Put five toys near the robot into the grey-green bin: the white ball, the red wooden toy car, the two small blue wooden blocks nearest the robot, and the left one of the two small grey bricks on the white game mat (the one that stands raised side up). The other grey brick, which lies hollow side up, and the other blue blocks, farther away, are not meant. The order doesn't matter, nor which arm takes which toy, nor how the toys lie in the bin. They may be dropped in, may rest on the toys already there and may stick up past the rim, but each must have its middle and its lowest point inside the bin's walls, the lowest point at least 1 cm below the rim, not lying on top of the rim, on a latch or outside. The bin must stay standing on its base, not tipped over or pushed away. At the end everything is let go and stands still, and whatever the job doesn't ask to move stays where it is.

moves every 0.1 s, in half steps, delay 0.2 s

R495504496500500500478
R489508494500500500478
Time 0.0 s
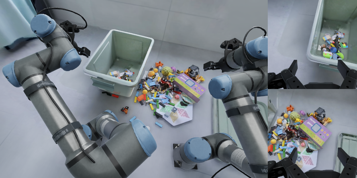C556 R610644382506588547600499490087 L429639402505587549599501489088

R466528478498500499479
R443546465
R413568446493500502500
R399578438490500503500
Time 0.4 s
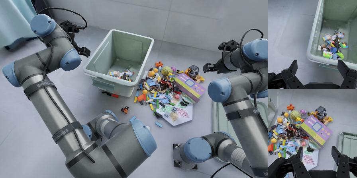C556 R607647380506588547599499490066 L429639402505587549599501489088

R388584432483500502500
R387584431482500501500
R387582431478500503500
R385582429478500503500
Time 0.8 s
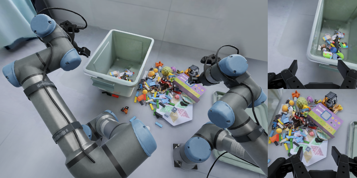C556 R588661369505591540600499490066 L429639402505587549599501489088

R385582429475500503500
R386582428475500503500
R388586429475500503500
R388588429475500503500
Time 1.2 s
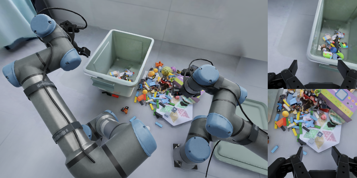C556 R568675356503596526600499490066 L429639402505587549599501489088

R392594433475500503500
R396598435476500501500
R402608440480498502500
R407614444483498502500
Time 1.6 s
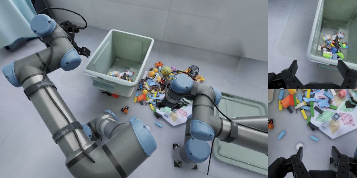C556 R548691344501599511600500490066 L429639402505587549599501489088

R425618453489500501500
R439614462493500499500
R463594476
R477576484
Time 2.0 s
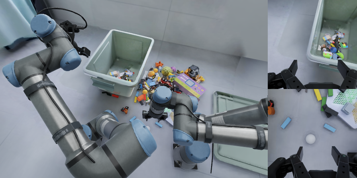C556 R531714334500600501600500491066 L429639402505587549599501489088

R492544494
R495526496
R498506499
hold
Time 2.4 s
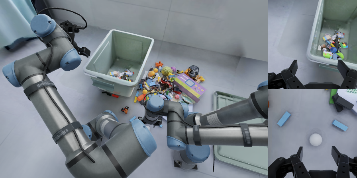C556 R528724332500600501600500491066 L429639402505587549599501489088

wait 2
R500506500
R502510501
R502530501
R502544501
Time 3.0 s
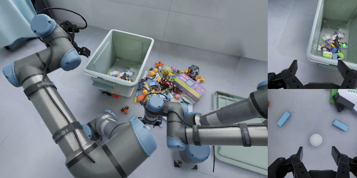C556 R528725332500600501600500491066 L429639402505587549599501489088

R503558500
R502558501
R502556501
R500554500
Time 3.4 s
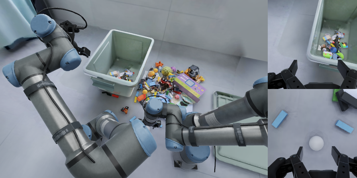C556 R528734332500600501600500491066 L429639402505587549599501489088

R500542500
R500532500
R500516500
R500510500
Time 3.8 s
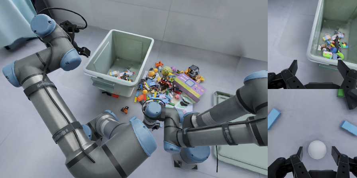C556 R528741332500600500600500491066 L429639402505587549599501489088

R500502500499502502460
R500498500499502502460
R500496500500502500460
R500498500500500500460
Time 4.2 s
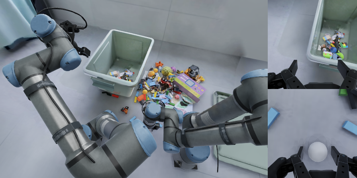C556 R528743332500600500600500491055 L429639402505587549599501489088

R499500502500500500460
R499500502500500500460
R500500500500500500460
hold
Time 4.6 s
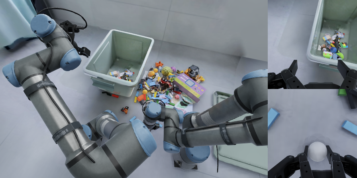C556 R528743332500600500600500490041 L429639402505587549599501489088

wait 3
R500494500
R500488500
R502458504
R501432508
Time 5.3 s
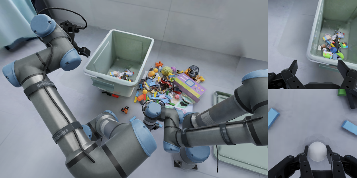C556 R528742332500600500600500490041 L429639402505587549599501489088

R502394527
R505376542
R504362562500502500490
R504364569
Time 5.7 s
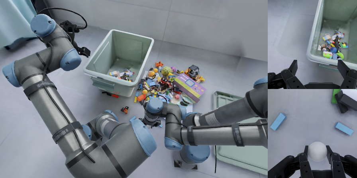C556 R529729335500600500600500490041 L429639402505587549599501489088

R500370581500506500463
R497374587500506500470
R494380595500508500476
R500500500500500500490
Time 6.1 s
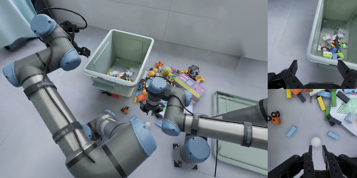C556 R529702350500600500599500487010 L429639402505587549599501489088

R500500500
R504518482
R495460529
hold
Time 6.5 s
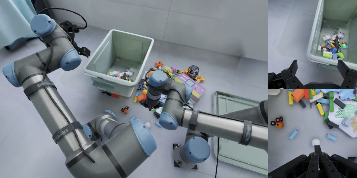C556 R529699352500600500599500487000 L429639402505587549599501489088

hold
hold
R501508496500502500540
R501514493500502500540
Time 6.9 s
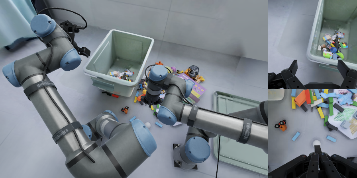C556 R529696354500600500599500487000 L429639402505587549599501489088

R501550473500502500540
R504578457500500500540
R506612438500500500537
R505618435500500500524
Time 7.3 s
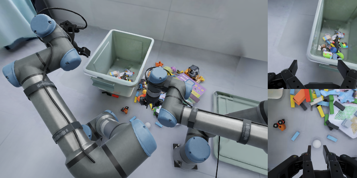C556 R529701351500600500599500486035 L429639402505587549599501489088

R503604444501500498511
R504580457
R503544477
R503526487
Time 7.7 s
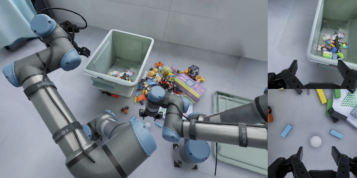C556 R529722340500600500599500486065 L429639402505587549599501489088

R500508497
R501506498
hold
hold
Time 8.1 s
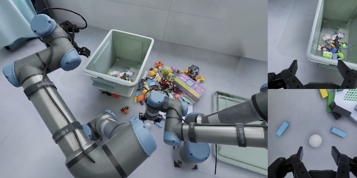C556 R530725338501600500599500486065 L429639402505587549599501489088

hold
R500508500
R500514500
R498538499
R501558498
R501572498
R501570498
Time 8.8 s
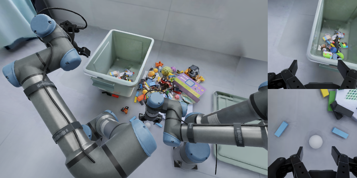C556 R529729338500600501599500486065 L429639402505587549599501489088

R500556500
R500542500
R500522500
R502514501
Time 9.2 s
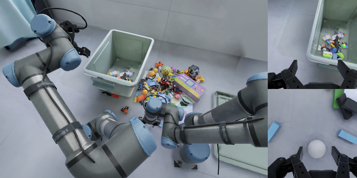C556 R529741338501600501599500486065 L429639402505587549599501489088

R500502500498500499460
R500500500498500499460
R500496500499500502460
R500498500499500502460
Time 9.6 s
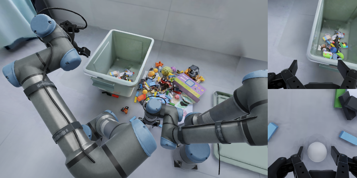C556 R530743338501600500599499486046 L429639402505587549599501489088

R500498500500500500460
R500500500500500500460
R498500499500500500460
hold
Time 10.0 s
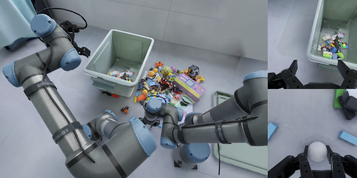C556 R530743338501600500599499486041 L429639402505587549599501489088

hold
hold
hold
R499494502
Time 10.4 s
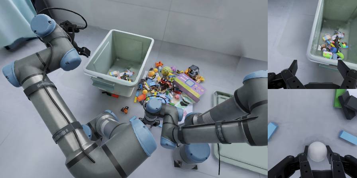C556 R530743338501600500599499486041 L429639402505587549599501489088

R500488500
R502456504
R504428508
R506386528
R509368540
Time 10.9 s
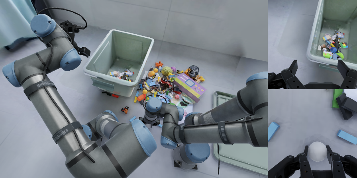C556 R530738338501600500599499486041 L429639402505587549599501489088

R508354560502504501490
R505358568
R500362584500506500490
R496366589500504500490
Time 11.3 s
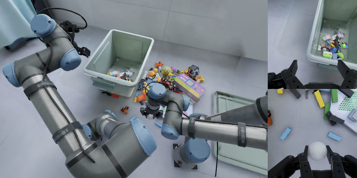C556 R531715346501600500599499485041 L429639402505587549599501489088

R491374598500508500490
R488378603500508500490
R485388613500510500490
R483392619500508500490
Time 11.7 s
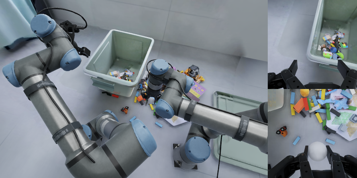C556 R530688364501600500598499481041 L429639402505587549599501489088

R479404626500510500490
R475412631500510500490
R471430640500510500490
R470440644500510500490
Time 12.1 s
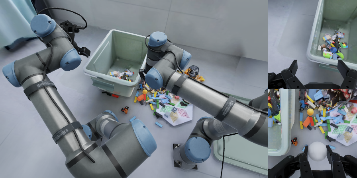C556 R527672384500600500597500476041 L429639402505587549599501489088

R468462653500510500490
R467476655500512500490
R467504655498510499490
R465516654498510499490
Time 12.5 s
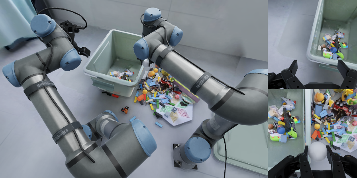C556 R520661414500600500595500469041 L429639402505587549599501489088

R466542652500508500490
R465554648500508500490
R467574642500508500490
R469580636500508500490
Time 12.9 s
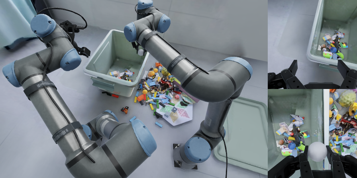C556 R514665438500600500593500464041 L429639402505587549599501489088

R474594627500506500490
R473598621
R477592597
R482578578500502500490
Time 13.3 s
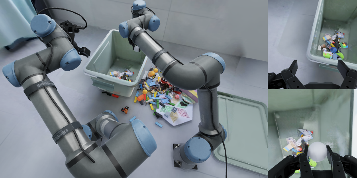C556 R508682465500600500592500460041 L429639402505587549599501489088

R490548545
R496528528
R499510507
R501506506
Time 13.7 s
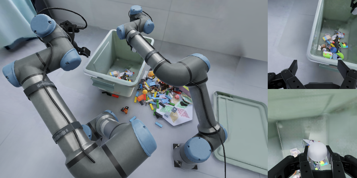C556 R506692474500600500591500459041 L429639402505587549599501489088

hold
hold
hold
hold
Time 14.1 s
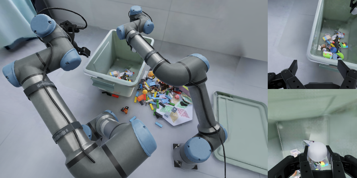C556 R505692475500600500591500459041 L429639402505587549599501489088

R502496497500500500515
R502492494500500500515
R506468477500500500515
R510446462500500500509
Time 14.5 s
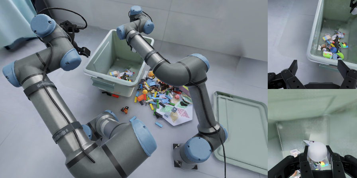C556 R506693475500600500591500459047 L429639402505587549599501489088

R518416432
R524402415500504500500
R534396389
R540402381500508500500
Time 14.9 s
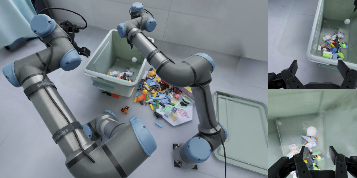C556 R509681465501600500591499459056 L429639402505587549599501489088

R550420369500508500500
R555432365500510500500
R563460359500510500500
R564476357502510501500
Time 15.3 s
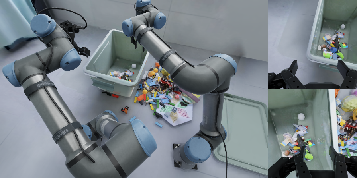C556 R517666443501600499589499454056 L429639402505587549599501489088

R570504357502510501500
R573518359502510501500
R574538365500512500500
R574548367500512500500
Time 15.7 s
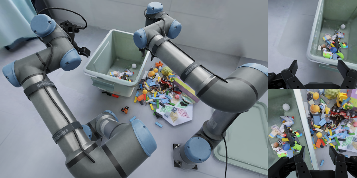C556 R529665417501600500586499449056 L429639402505587549599501489088

R572564376500512500500
R571574381502510501500
R569586387502510501500
R570592389500510500500
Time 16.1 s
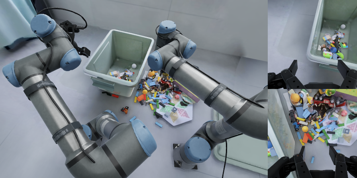C556 R543675395501600500582499442056 L429639402505587549599501489088

R566600397500510500500
R564606403500508500500
R560616408502506501500
R558618413500506500500
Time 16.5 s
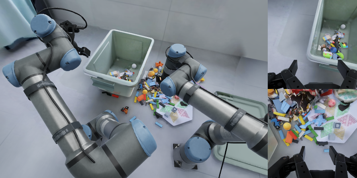C556 R555693375501600500578499438056 L429639402505587549599501489088

R550618427
R543614439
R525592461
R515574474
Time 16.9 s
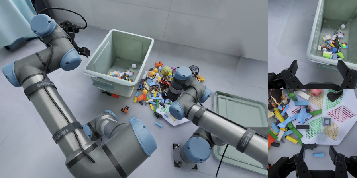C556 R563712363501600500576499436056 L429639402505587549599501489088

R505542491
R504526495
R500508500
R501504498
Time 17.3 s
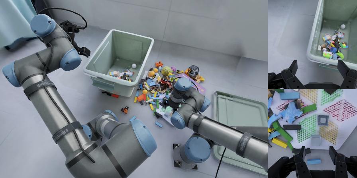C556 R566724359501600500576499436056 L429639402505587549599501489088

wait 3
R501506498
R500512500
R500532500
R500548500500502500500
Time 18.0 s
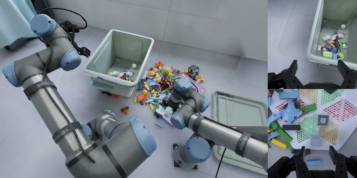C556 R566725359501600500576499436056 L429639402505587549599501489088

R501558498
R500556500
R500546500
R500534500
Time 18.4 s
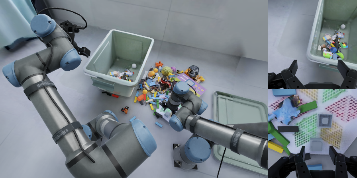C556 R566734359500600500576499435056 L429639402505587549599501489088

R500518500
R502510501
R502502501500500500460
R500498500500502500460
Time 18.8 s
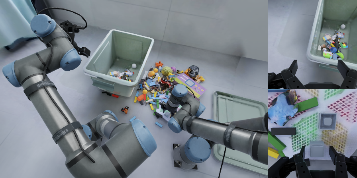C556 R566739359500600500576499435056 L429639402505587549599501489088

R500498500500502500460
R500498500502500501463
R499498502502500501469
R500498500502500501469
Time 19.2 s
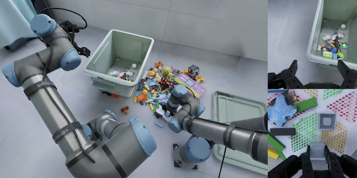C556 R566739358501600499575499434031 L429639402505587549599501489088

R500500500500500500469
hold
hold
hold
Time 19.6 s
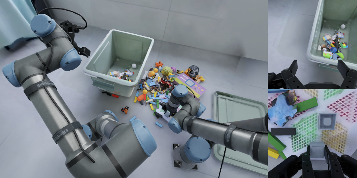C556 R566739358500600500576500435031 L429639402505587549599501489088

hold
R499494502
R499488502
R498456503
R495428506
R483386522
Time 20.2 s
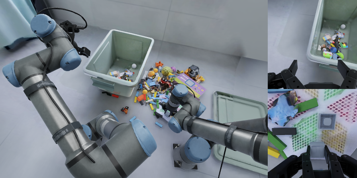C556 R566737359500600500576500435031 L429639402505587549599501489088

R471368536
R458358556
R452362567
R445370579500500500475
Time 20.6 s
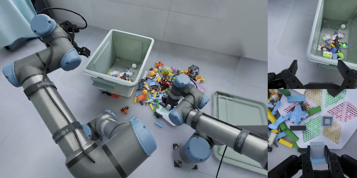C556 R562714364500600500576500435025 L429639402505587549599501489088

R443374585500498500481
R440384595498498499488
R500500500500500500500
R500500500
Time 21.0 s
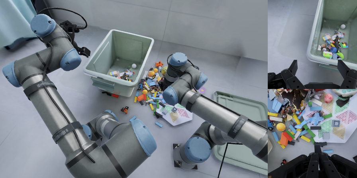C556 R553694377500600500576500435000 L429639402505587549599501489088

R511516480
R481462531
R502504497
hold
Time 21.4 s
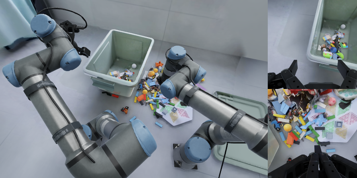C556 R552691380500600501576501435001 L429639402505587549599501489088

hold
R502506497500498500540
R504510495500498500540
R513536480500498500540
